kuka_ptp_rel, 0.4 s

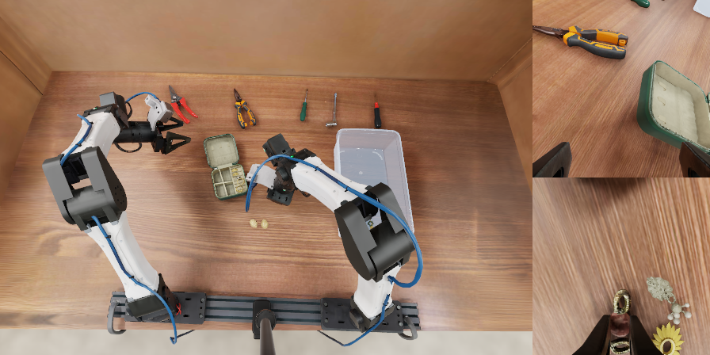R joints 32 114 73 -40 -7 -42, 318 -25 18, 6 20 -98, 96 -28 0, 13. L joints 18 131 99 -53 60 71, 471 255 95, 33 -81 -48, -86 -47 20, 68. Camera 31 -4 857, 37 1 -93, 3 -100 0

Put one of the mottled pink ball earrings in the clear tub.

R: PTP_REL {A1 0.04, A2 -4.09, A3 -0.32, A4 -0.59, A5 -0.09, A6 -0.03}
R: GRIP(9.8)
L: GRIP(68.8)
